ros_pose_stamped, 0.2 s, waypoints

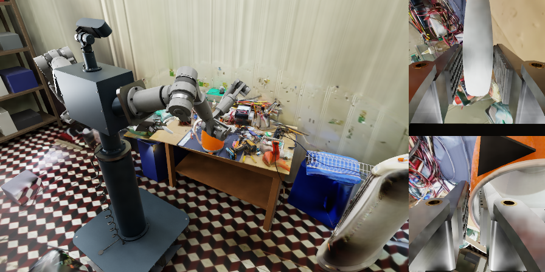R 580 -183 209, 19 49 -85, -91 -23 -33, 8. L 433 139 104, 85 -29 -43, -27 46 -85, 27. Camera -555 -860 910, 70 47 -54, 56 -83 0
right_pose: {position: {x: 0.5801, y: -0.1828, z: 0.2088}, orientation: {x: -0.780, y: 0.563, z: 0.069, w: 0.264}}
right_gripper: {position: 0.0077}
left_pose: {position: {x: 0.4327, y: 0.1389, z: 0.1045}, orientation: {x: -0.364, y: 0.764, z: -0.374, w: 0.380}}
left_gripper: {position: 0.0271}

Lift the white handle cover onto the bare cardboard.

right_pose: {position: {x: 0.5826, y: -0.1880, z: 0.2086}, orientation: {x: -0.782, y: 0.561, z: 0.065, w: 0.263}}
right_gripper: {position: 0.0000}
left_pose: {position: {x: 0.4318, y: 0.1428, z: 0.1018}, orientation: {x: -0.362, y: 0.766, z: -0.371, w: 0.381}}
left_gripper: {position: 0.0177}
